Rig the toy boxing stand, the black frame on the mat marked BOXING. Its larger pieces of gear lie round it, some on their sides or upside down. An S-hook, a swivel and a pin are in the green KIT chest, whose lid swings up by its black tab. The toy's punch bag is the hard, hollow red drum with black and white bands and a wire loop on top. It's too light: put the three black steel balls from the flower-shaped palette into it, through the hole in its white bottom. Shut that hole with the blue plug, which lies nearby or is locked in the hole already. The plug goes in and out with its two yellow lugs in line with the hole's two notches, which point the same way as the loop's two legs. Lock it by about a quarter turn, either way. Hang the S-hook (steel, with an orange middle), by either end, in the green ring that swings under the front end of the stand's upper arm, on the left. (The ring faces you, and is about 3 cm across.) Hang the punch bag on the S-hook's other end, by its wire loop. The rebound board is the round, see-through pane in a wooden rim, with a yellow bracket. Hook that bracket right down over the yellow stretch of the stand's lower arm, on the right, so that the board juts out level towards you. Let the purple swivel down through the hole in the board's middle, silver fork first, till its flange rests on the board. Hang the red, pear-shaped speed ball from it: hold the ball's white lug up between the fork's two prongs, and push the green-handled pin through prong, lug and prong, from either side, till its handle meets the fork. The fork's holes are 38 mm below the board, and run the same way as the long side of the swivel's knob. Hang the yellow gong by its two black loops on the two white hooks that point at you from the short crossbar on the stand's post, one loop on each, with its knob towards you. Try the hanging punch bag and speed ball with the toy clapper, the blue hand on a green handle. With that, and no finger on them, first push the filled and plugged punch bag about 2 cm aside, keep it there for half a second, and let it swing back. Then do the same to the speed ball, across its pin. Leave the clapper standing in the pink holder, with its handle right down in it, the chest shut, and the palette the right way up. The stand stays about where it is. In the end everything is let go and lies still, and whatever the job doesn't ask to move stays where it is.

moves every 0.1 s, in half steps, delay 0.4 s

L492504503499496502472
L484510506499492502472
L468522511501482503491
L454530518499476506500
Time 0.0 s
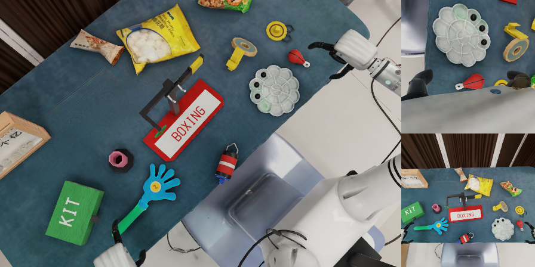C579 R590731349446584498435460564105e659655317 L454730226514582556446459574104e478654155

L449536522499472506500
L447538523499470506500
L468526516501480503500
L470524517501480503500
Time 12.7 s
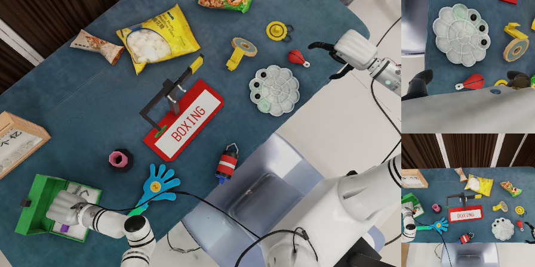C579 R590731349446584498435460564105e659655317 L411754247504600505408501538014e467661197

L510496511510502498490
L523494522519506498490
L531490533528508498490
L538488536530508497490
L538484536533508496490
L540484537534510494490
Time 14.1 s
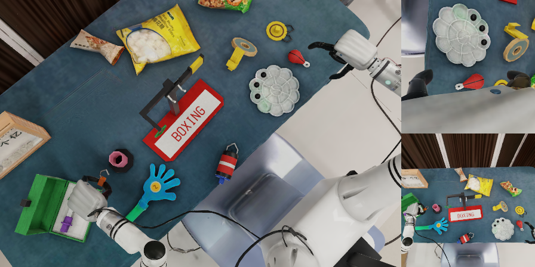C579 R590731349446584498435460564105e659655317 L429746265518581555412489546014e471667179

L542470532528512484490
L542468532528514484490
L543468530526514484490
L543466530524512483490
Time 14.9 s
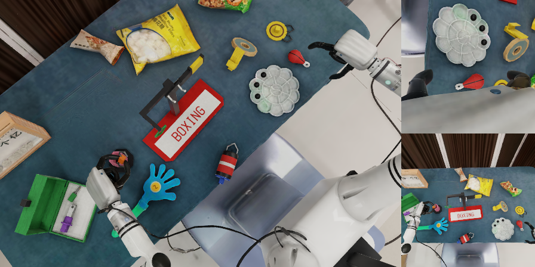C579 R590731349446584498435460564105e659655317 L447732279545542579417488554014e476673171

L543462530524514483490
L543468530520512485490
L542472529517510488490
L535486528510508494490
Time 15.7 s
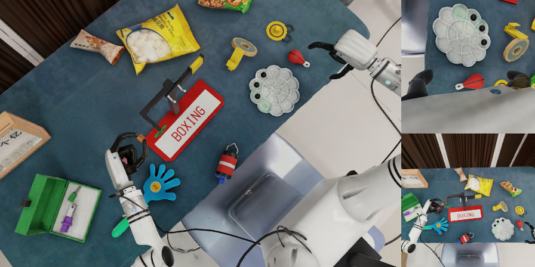C579 R590731349446584498435460564105e659655317 L463716291563500578423490563014e476676176

L508502511
L512502512
L512500512
L512500512
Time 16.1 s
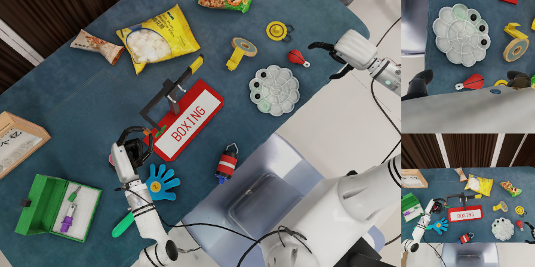C579 R590731349446584498435460564105e659655317 L466716295564500577424489564014e477678179

L510500511
L506502505
hold
hold
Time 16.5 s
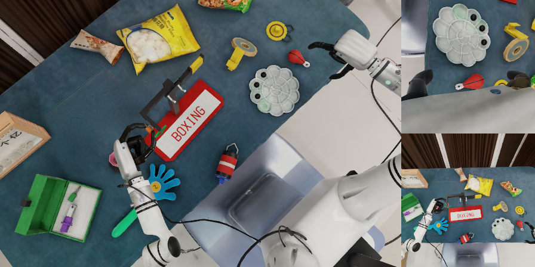C579 R590731349446584498435460564105e659655317 L468716297564500577424489564014e477679180

hold
L505500498498498495490
L511498496498498490490
L511498492500500491490
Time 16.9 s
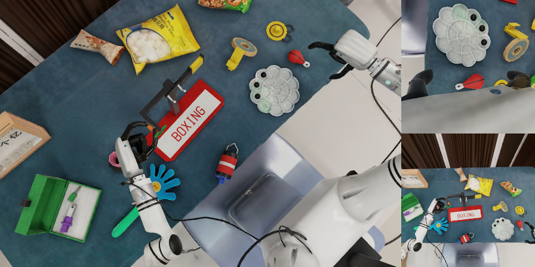C579 R590731349446584498435460564105e659655317 L469716298564499577424489564014e477680180

L509500491
L508502493
L509500491
L510500489
L506502492
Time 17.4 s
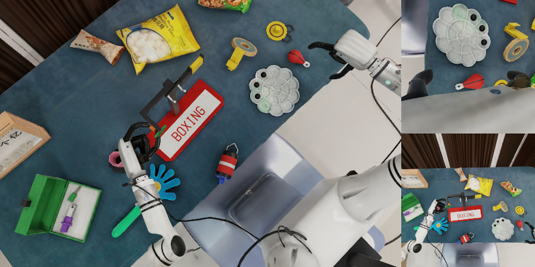C579 R590731349446584498435460564105e659655317 L471715297564497577423493563014e478680179

L506502492
L510500489
L509500491
L506502492
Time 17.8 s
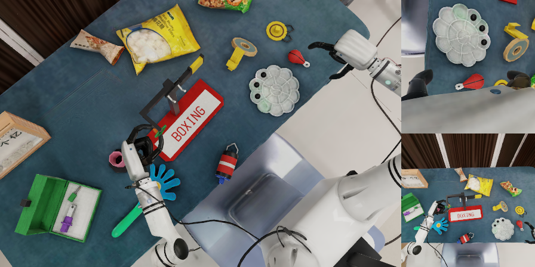C579 R590731349446584498435460564105e659655317 L473715296564497577423493564014e479680177

L509504491
L508504493
L504508497
L503512499
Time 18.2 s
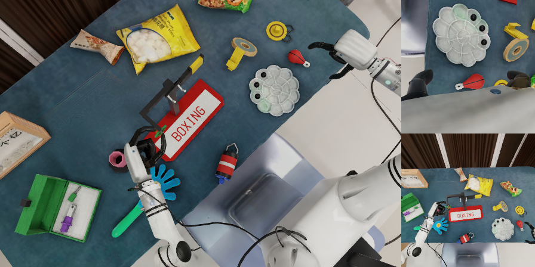C579 R590731349446584498435460564105e659655317 L474715294564497577423493564014e479680176

L504510500
L504510500
L503512499
L504512500
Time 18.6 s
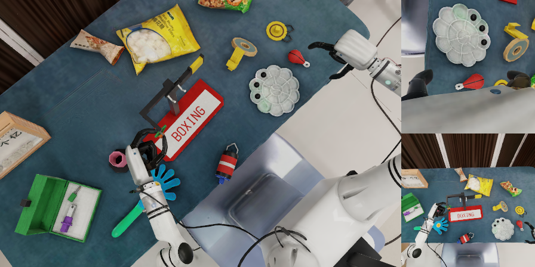C579 R590731349446584498435460564105e659655317 L475716293563496577423493563014e480681175

L504504500
hold
hold
hold
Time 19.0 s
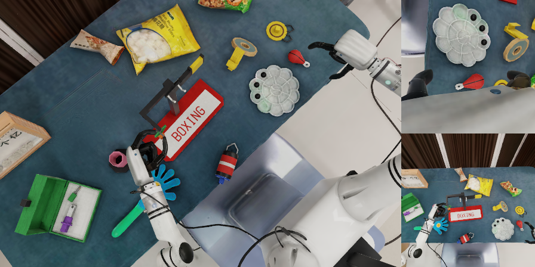C579 R590731349446584498435460564105e659655317 L475719293563496577423493563014e480682176

hold
hold
hold
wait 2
L500500500499500502531
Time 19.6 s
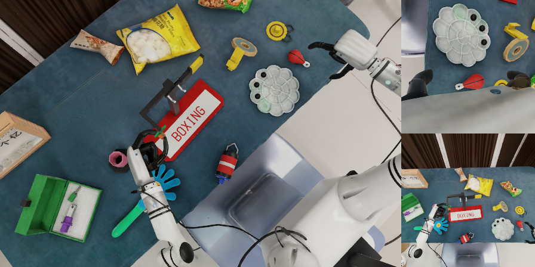C579 R590731349446584498435460564105e659655317 L475719293564497577423493563014e480682176

L500500500499500502531
L497500501500498500519
L497502501500498500506
hold
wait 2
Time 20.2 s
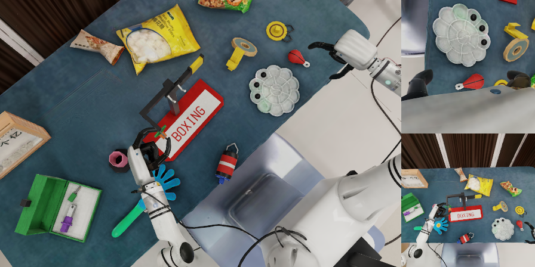C579 R590731349446584498435460564105e659655317 L476719293564498577423492564032e480682176

L495500493
L489500486
L480504473497502501500
L475508464496504505500
L484522464489508513540
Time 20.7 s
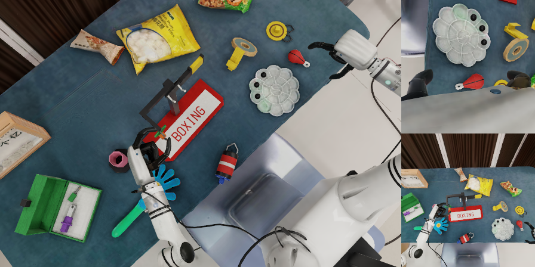C579 R590731349446584498435460564105e659655317 L475719293563497577423493563033e480682176

L501534470484514519540
L513542477480518524524
L518546480478520527511
L522546482479520525507
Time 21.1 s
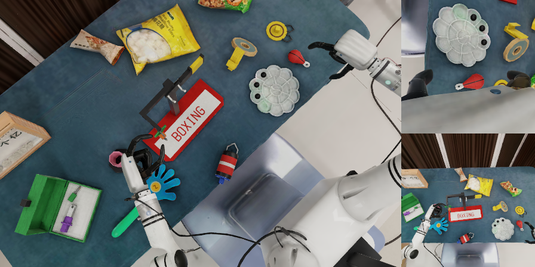C579 R590731349446584498435460564105e659655317 L471720288564499577423493564043e479678174

L524546483479522525500
L528544484479522525500
L528544484478522527500
L534540485477524524500
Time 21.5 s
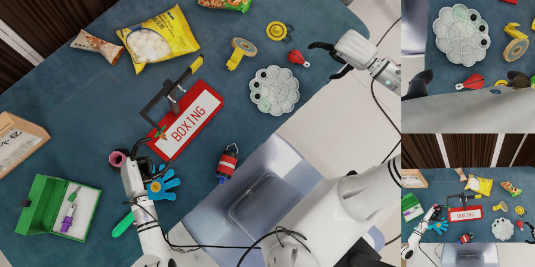C579 R590731349446584498435460564105e659655317 L473728283571520568433491573073e476673173

L533536487480524524500
L534532490482524523500
L537532489480524524500
L537528491480526524500
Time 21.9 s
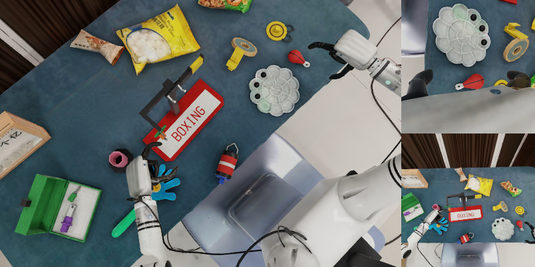C579 R590731349446584498435460564105e659655317 L478737280574543552446491584074e473670175

L533522496483524521500
L534518499485526522500
L537514498484526519500
L534510499487528518500
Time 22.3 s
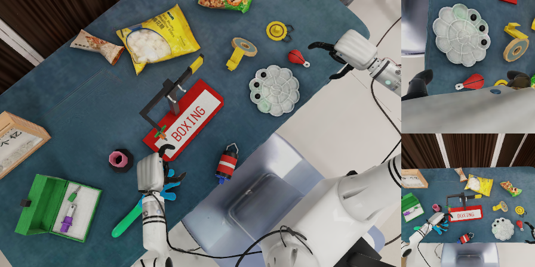C579 R590731349446584498435460564105e659655317 L484744278572560534461495592074e471667177

L536510499487528518500
L533510496488532521500
L538504499489528513500
L528504498490534520500
